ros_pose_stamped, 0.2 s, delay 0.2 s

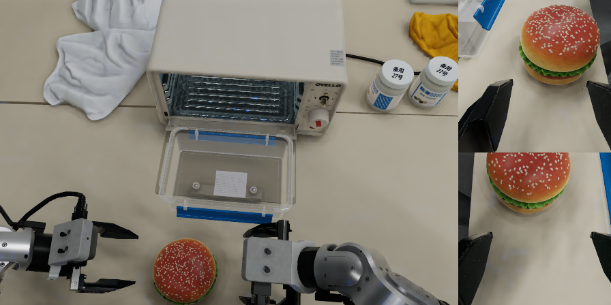R 207 -37 69, 13 70 -70, 99 -5 14, 81. L 214 134 63, 5 -87 -48, -100 -6 0, 61. Camera 92 -13 654, 45 1 -89, 3 -100 0
right_pose: {position: {x: 0.2070, y: -0.0374, z: 0.0686}, orientation: {x: -0.650, y: -0.654, z: -0.319, w: 0.217}}
right_gripper: {position: 0.0814}
left_pose: {position: {x: 0.2138, y: 0.1341, z: 0.0629}, orientation: {x: 0.628, y: -0.590, z: 0.369, w: 0.349}}
left_gripper: {position: 0.0609}

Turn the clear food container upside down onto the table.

right_pose: {position: {x: 0.2230, y: -0.0541, z: 0.0784}, orientation: {x: -0.614, y: -0.672, z: -0.402, w: 0.095}}
right_gripper: {position: 0.0815}
left_pose: {position: {x: 0.2368, y: 0.1571, z: 0.0731}, orientation: {x: 0.581, y: -0.637, z: 0.436, w: 0.257}}
left_gripper: {position: 0.0596}
